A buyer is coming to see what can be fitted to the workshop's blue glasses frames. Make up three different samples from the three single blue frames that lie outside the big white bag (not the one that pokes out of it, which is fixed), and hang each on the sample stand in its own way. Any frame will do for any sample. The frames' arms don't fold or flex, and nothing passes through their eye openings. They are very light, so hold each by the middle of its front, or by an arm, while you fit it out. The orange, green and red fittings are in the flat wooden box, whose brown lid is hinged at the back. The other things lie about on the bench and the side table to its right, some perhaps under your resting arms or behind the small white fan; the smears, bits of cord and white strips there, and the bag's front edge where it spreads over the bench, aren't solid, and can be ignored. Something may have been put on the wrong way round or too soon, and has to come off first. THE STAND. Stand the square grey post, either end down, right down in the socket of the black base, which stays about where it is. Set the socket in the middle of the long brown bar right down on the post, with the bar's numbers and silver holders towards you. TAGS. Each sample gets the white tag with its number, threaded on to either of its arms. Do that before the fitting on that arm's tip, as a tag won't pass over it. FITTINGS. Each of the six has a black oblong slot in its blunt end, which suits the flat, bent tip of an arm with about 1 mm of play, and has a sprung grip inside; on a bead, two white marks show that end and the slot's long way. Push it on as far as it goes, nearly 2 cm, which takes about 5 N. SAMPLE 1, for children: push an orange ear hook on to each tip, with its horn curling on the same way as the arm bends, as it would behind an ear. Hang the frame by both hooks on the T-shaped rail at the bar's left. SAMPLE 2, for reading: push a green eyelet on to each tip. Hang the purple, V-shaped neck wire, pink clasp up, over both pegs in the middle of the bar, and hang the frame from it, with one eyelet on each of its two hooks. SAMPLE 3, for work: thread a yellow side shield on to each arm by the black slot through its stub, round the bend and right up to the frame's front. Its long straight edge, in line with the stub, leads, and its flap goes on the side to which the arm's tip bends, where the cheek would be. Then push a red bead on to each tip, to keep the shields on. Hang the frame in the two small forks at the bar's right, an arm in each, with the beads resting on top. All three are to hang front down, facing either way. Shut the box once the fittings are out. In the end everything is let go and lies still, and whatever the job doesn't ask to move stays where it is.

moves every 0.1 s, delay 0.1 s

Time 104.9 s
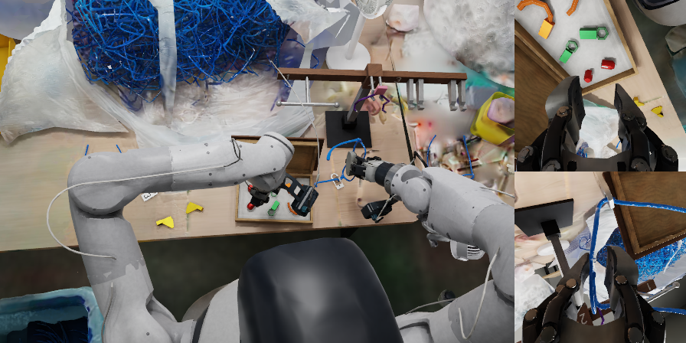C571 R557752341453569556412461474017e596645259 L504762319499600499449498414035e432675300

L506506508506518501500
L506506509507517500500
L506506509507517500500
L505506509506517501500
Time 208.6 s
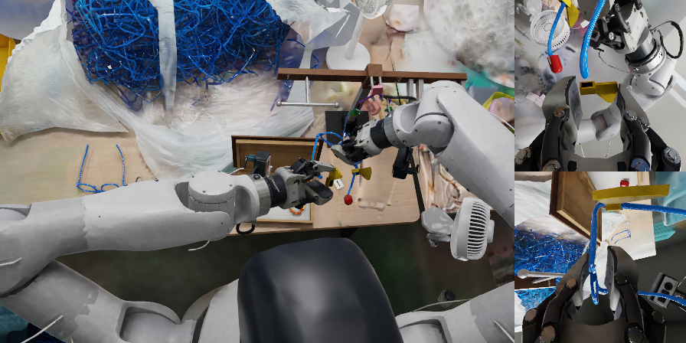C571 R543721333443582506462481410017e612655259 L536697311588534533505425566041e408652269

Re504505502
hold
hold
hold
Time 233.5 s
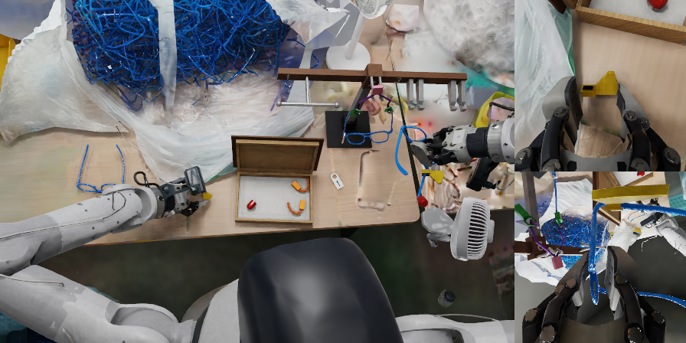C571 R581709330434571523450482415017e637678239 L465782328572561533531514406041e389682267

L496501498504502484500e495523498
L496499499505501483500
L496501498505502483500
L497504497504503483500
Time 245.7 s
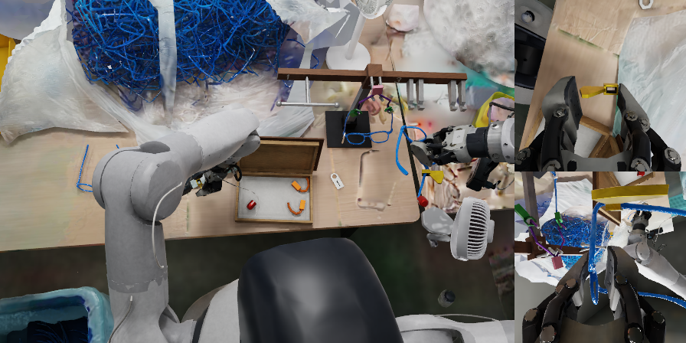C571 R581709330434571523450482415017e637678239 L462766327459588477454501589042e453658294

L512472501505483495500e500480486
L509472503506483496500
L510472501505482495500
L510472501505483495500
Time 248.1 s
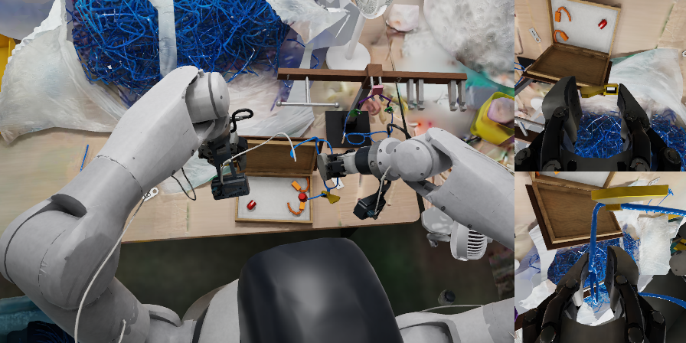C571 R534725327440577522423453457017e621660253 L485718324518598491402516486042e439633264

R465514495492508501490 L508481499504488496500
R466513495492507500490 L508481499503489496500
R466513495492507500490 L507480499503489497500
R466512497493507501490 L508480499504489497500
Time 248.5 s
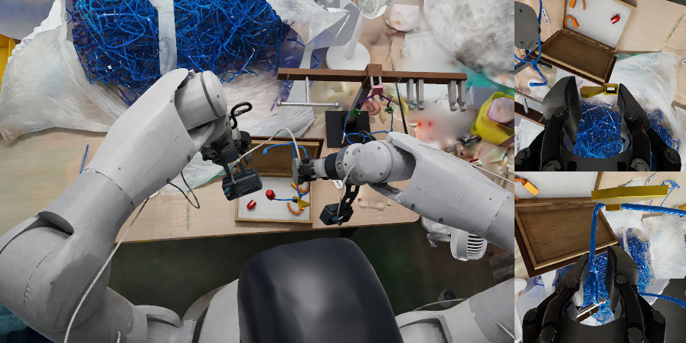C571 R520730325442579520419447474017e612656261 L488711324524597499407522470042e437631258

R469512497494506501490 L507482499504490497500
R480508498496504500490 L504488499502494498500
R491503499 L506486500503492497500e512493482
R498500500e501503503 L508483500503489496500e517492477
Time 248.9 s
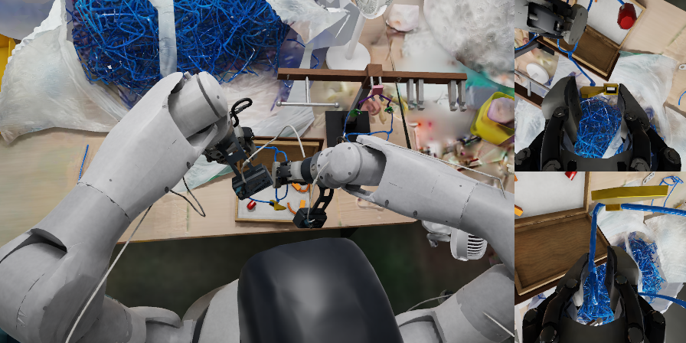C571 R509735324443580519418445486017e604655268 L492705324528596507414528457042e437629252

Re503504502 L504483501504490498500
L501490501502494500500
L501499502501498500500e515497493
L503504505e517498496
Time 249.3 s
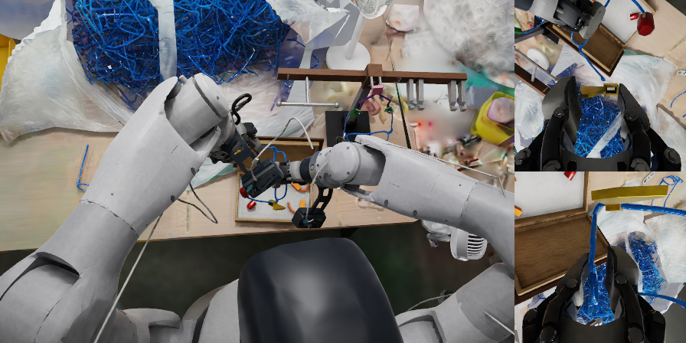C571 R509735324443580519418445486017e605656269 L494700324530595512420532448042e442627246

L500505506501499501500
L501504504
L502504504501499500500
L502505504e511499499
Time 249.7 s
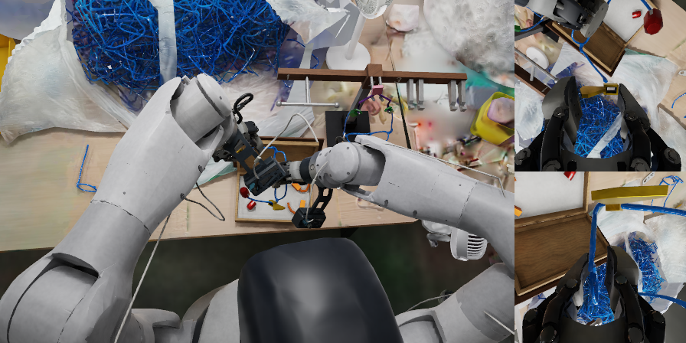C571 R509735324443580519418445486017e605656269 L494702326529595514421532448042e446626246

L501505503e512499500
L500504503
L501501502
hold
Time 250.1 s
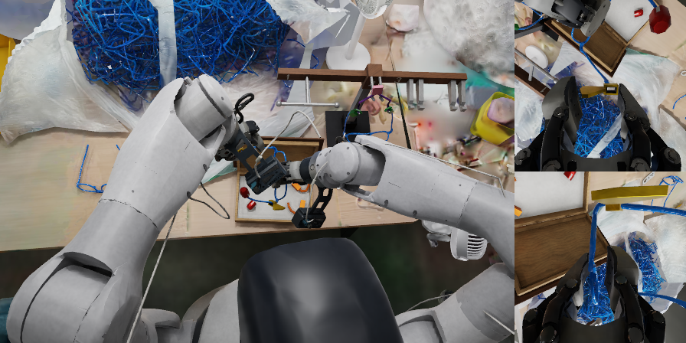C571 R509735324443580519418445486017e605656269 L495704327529595514421532447042e449626246

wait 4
L502503501499498499500
L504505502498497499500
L501507503
L500506504
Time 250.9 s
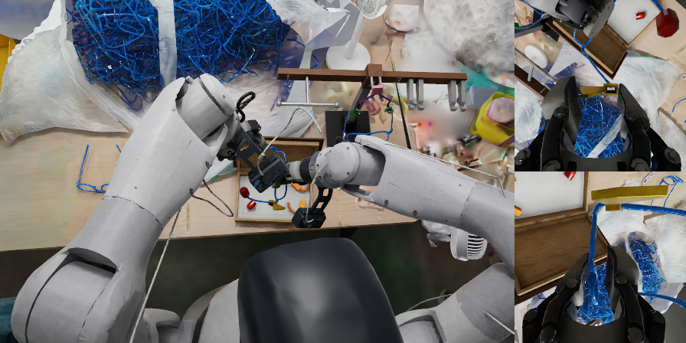C571 R509735324443580519418445486017e605656269 L496705327530594514423532445042e450627247

L500508505500504498500e500501507
L500510506500508495500e493503512
L499511505500512494500
L500508503500515492500
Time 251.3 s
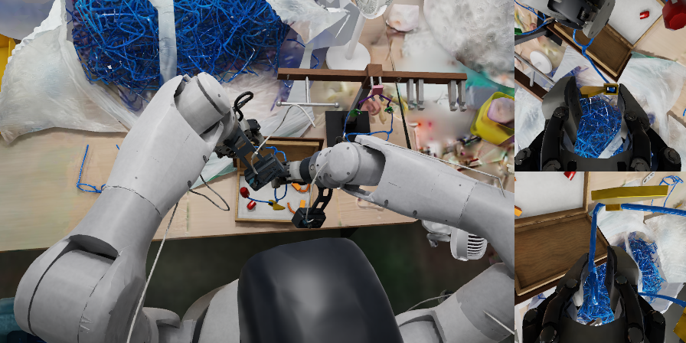C571 R509735324443580519418445486017e605656269 L496708330535593511420536452042e449628251

L501506503501516492500
L501506503501516492500
L501506502501516492500
L501506502501515492500e477513521
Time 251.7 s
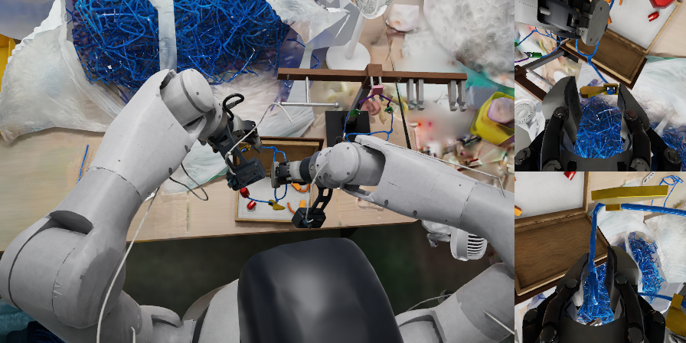C571 R509735324443580519418445486017e605656269 L496711331547588503415546474042e441631259

L502506502501515491500e476514521
L502505502502515490500
L503505503500513488500
L505505503497512487500
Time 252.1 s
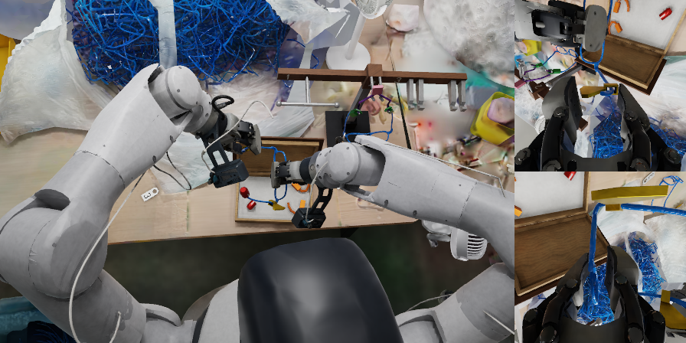C571 R509735324443580519418445486017e605656269 L497713331557582493418557494042e433636267

L506507505494509486500
L507508505491506485500
L509509506488503487500
L510510507486502490500
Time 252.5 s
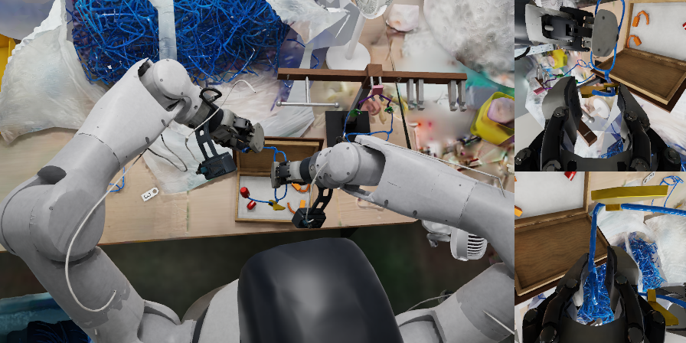C571 R509735324443580519418445486017e605656269 L499716333570569480429571498042e429644277

L513512507489501493500e498528526
L514514506493500496500e499523520
L513509504496500497500
L510507503499499496500
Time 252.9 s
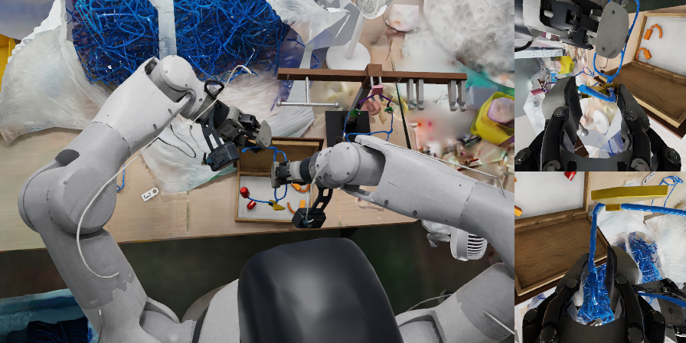C571 R509735324443580519418445486017e605656269 L504720335576557469437577488042e429654287

L509506502501499496500
L507505500501499496500
L506503500501500497500
L504503500501500497500
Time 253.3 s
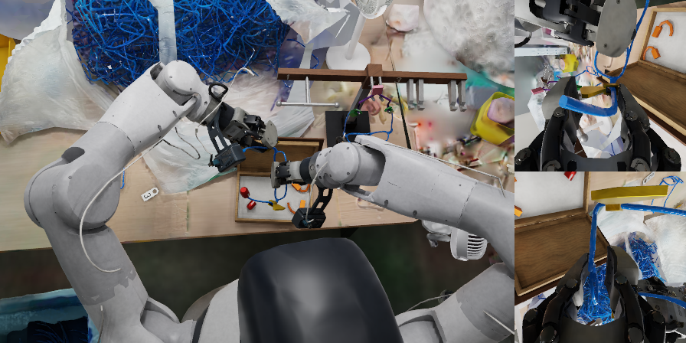C571 R509735324443580519418445486017e605656269 L508723337579553471442580488042e429657290

L505503501501499497500e492508503
L505503501501499497500e491509503
L504501500
L502500499
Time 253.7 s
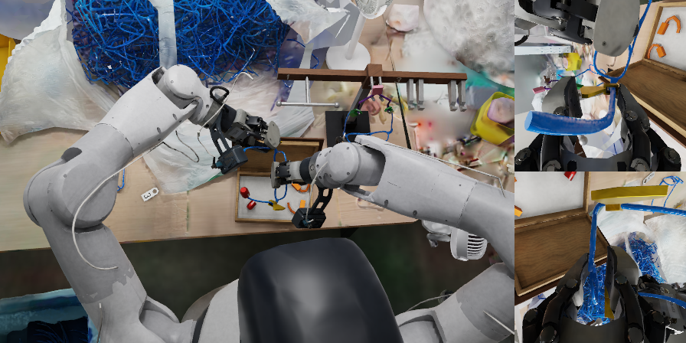C571 R509735324443580519418445486017e605656269 L510725337581551473444582489042e427660290

hold
hold
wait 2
L501499499500500499514
L500499499500500499514
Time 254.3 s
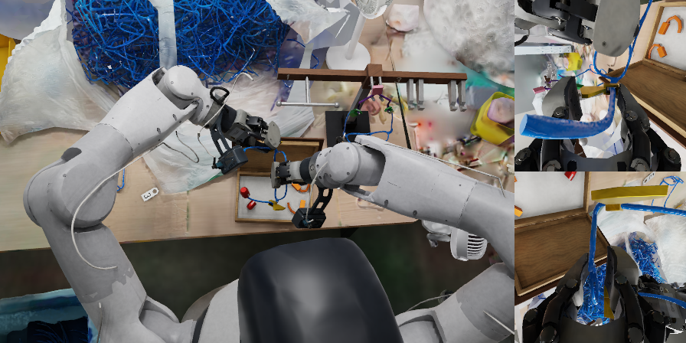C571 R509735324443580519418445486017e605656269 L510725337582551473445583489044e427660290

L489493503500500500509
L477487509
L469486514502499502500
L467486516503500504500
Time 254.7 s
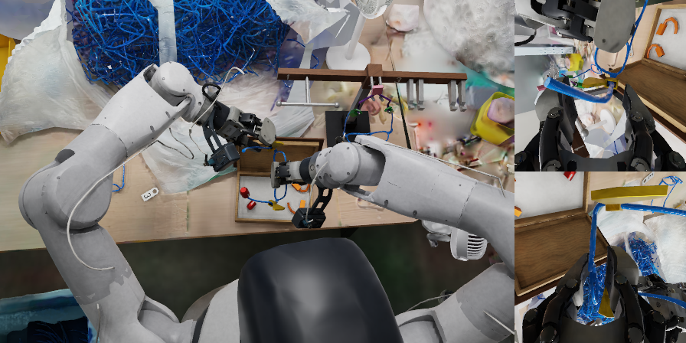C571 R508735324443580518418445486017e605656269 L505722338582550472445583489055e425660290

L468493517507501510500e493498495
L470500518510501514500e496495495
L473501514511502513500
L471505511511503514500
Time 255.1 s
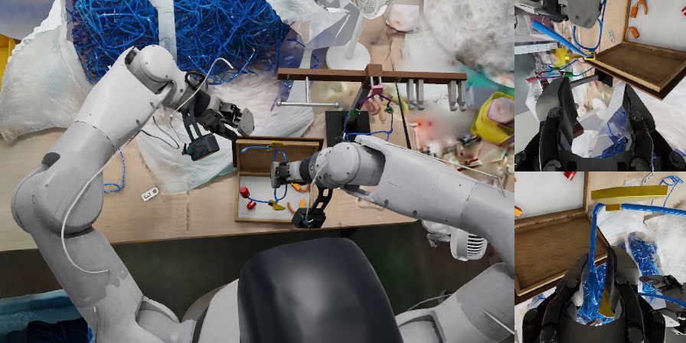C571 R509735324443580518418445486017e605656269 L492722344572565475433574498055e423659288

L470509508510505515500
L469510507510505515500
L468512505511506514500
L468513503511507513500
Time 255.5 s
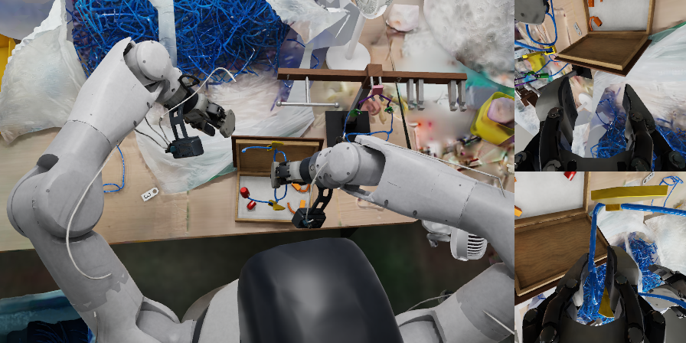C571 R509735324443580519418445486017e605656269 L479726347555582482419558514055e424655285

L468515500509508513500e494494492
L467516499509508513500e493495492
L481508500505505506500
L481509497504506506500
